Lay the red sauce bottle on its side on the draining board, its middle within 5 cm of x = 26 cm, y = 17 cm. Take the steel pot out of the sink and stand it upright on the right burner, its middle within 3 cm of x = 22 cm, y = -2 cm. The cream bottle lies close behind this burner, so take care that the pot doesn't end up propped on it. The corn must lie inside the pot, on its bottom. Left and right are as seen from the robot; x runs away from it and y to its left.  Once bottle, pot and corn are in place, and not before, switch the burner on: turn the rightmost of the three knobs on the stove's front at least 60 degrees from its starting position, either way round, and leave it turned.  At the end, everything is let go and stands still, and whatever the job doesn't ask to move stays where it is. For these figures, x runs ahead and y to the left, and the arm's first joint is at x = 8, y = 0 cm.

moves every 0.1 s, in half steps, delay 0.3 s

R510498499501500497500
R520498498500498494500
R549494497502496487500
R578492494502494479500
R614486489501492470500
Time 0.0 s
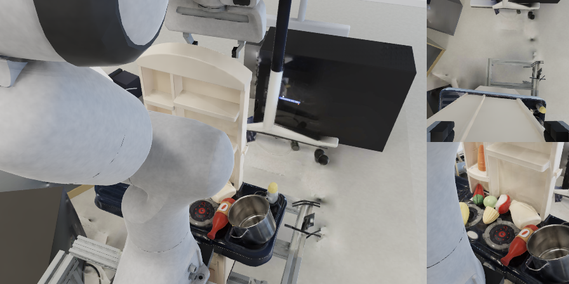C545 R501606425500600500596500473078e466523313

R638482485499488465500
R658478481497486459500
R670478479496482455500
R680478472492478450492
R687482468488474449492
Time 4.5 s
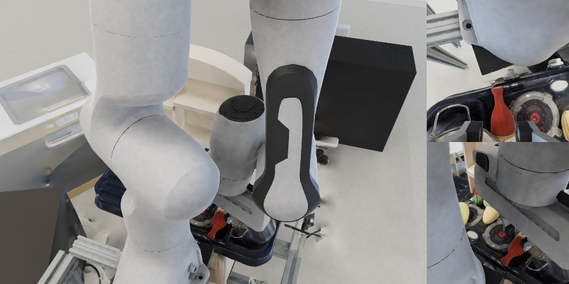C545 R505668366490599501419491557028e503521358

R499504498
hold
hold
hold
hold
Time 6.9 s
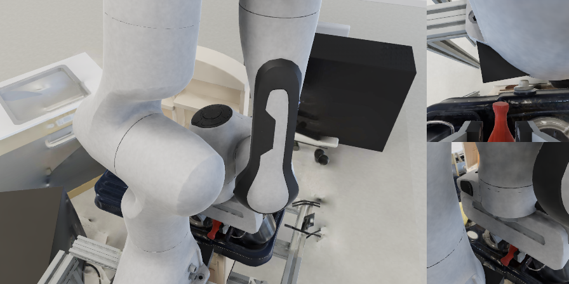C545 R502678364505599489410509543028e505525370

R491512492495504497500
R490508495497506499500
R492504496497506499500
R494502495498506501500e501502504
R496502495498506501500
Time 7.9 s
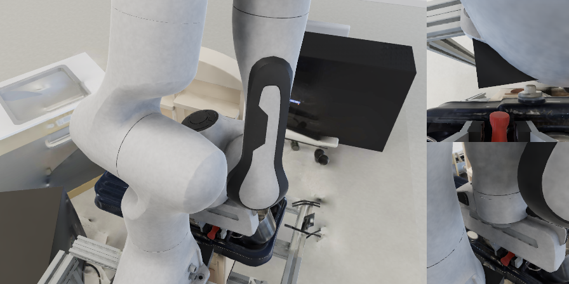C545 R502681363509598485411515542017e506527376

R499500498500502500492
R499500498500500500495
R499500498500500500495
R499500498500500500504
hold
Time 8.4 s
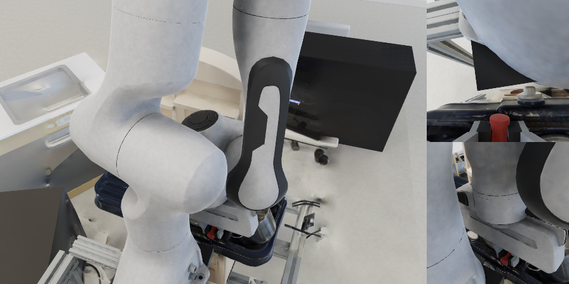C545 R501681363509598485411515543012e506528376

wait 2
R497496499501500502500
R496492499502500506500
R491482499504500511500
R485474499506500519500
R485464500510500524500
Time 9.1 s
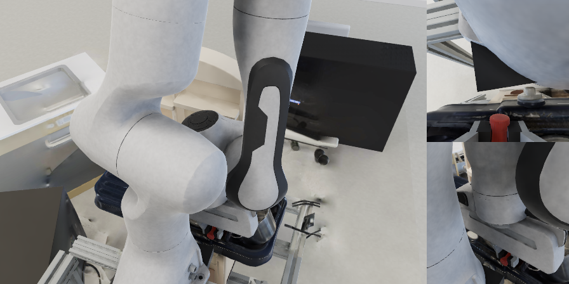C545 R501681362509598485411515543012e507527375

R487454504513498527500
R497444509517500526500
R506438513520502523500
R524434515524506515500
R537432518527512512500
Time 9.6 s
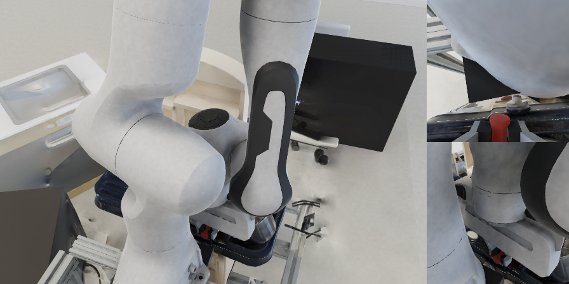C545 R497678361494599486412502547012e508527372

R558426517530520503500
R573420517533526498500
R598412517536534487500
R617404517539542479500
R619406517537542471500
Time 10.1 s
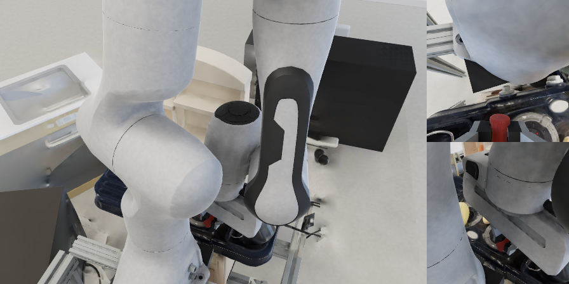C545 R502669363485599498419488558012e505522360

R611410513534540468500
R582426514527530473500
R557442513523522480500
R530458516517512488500
R513472515511504494500
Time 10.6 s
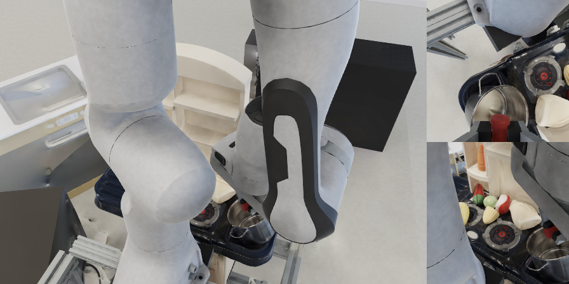C545 R522657365501598518436487575012e495518345

R502480514508500498500
R500482513508498498500
R500482513508498498500
R500482513508498498500
R500484513506498498500
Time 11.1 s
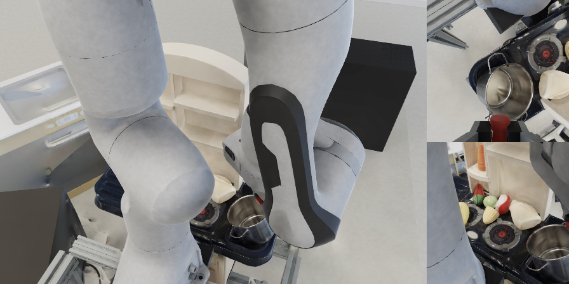C545 R526653365507597522440487579012e489517339

R501488508
R500492506
R497498503
R496502501
R496504499
R496504499
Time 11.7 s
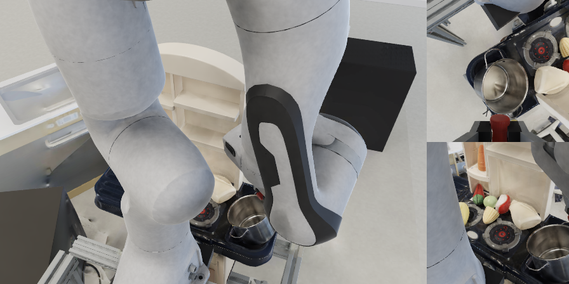C545 R526651367508597525439485578012e487517338

R497504499
R499504498
R499502496
R501502496
R501502496
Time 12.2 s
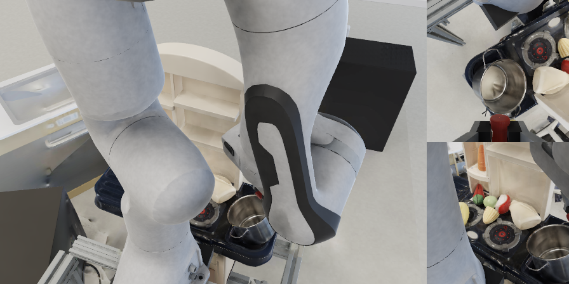C545 R525651367507597525439485577012e487517338

R501502496
R510496499501504497500
R521490502505508494500
R549474503510522484500
R576458507513534475500
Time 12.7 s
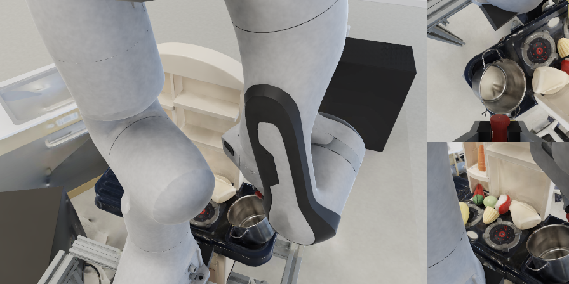C545 R525651367507597525439485578012e486517337

R610434517522552464500
R632414525527564454500
R643396532532574448500
R644384536533580445500
R625378542532580448500
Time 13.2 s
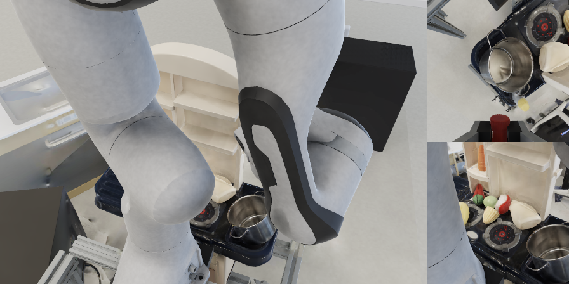C545 R538646368525593527455487588012e481517333

R606380550530576450500
R577382551528574455500
R559384546527574460500
R534386540524572463500
R517386528523570467500
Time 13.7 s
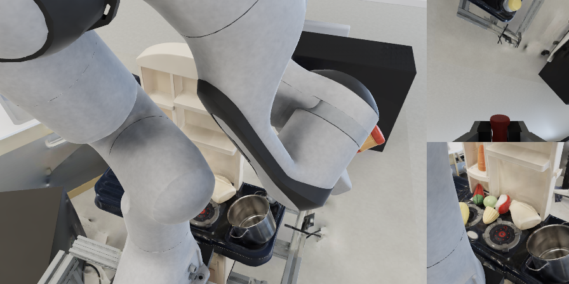C545 R563626376565573520496477597012e465519324

R492392515522566470500e384542493
R477396505521564474500e386548484
R452402494522562478500
R438406488521560481500
R411414484522556484500
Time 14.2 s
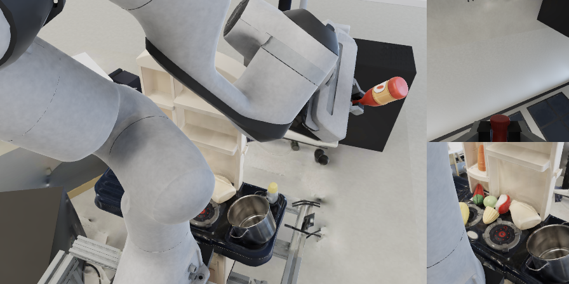C545 R567605386583556498530459586012e450525321

R393420486525552488500
R369436485529546491500
R353450482530542495500
R345474482530536497500e472608385
R342494485531532499500e493602391
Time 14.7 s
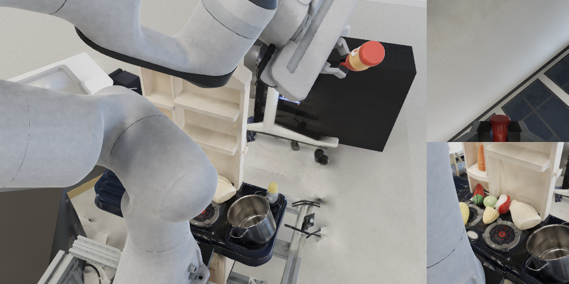C545 R554587387583550476552443563012e436536311

R342518492534526502500
R343534495535522504500
R343552500535518504500
R341566500533516504500
R340582505533514506500e548546439
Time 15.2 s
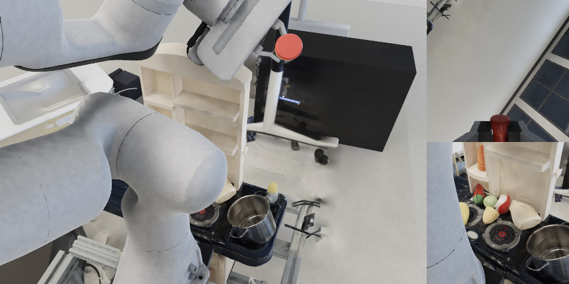C545 R524584387579554470562430536012e434551293

R341592507536512507500e553530449
R344606510537510509500
R346618511535510510500
R358630516531512511500
R368640521528514514500
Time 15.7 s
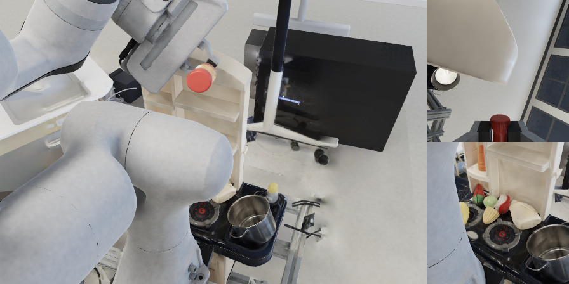C545 R494597389575563479566426511012e442559282

R383650529524514517500
R395658533521516521500
R406662534518518524500
R414664534517522526500
R426662538514524531500
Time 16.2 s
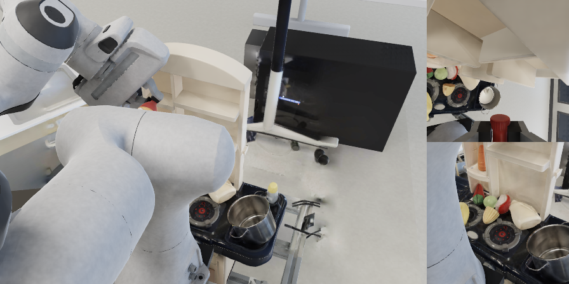C545 R470619394570571491570430488012e445558282

R433660540513526534500
R440652542512526536500
R442644542511528541500
R448632540509526541500
R455622537510526543500
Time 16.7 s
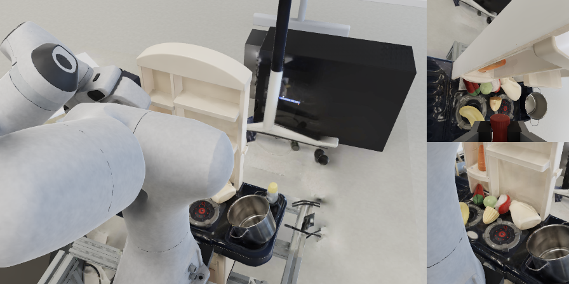C545 R458645401559580498576443469012e436546297

R464608532507524542500
R472596530505524542500
R476586522503522541500
R478578517500518540500
R481566512499512536500e500486645
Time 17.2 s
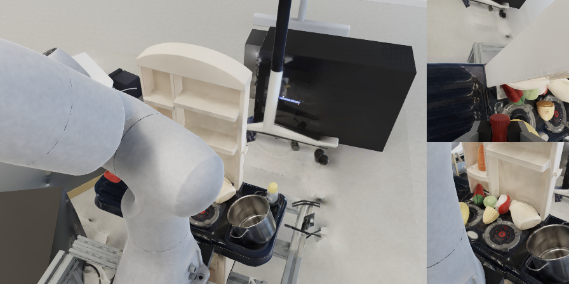C545 R453666408543590501580462454012e425538324

R482556508500508532500e501496621
R482542508500504525500
R483532507502500520500
R485520507503498516500
R487512506504498513500
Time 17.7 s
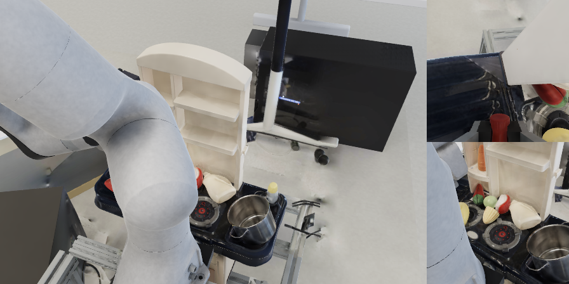C545 R452678410528596498581476447012e422536347

R489506506503500510500
R491502505501500510500
R491500505501500508520
R491500505501500508520
R491500505501500508514
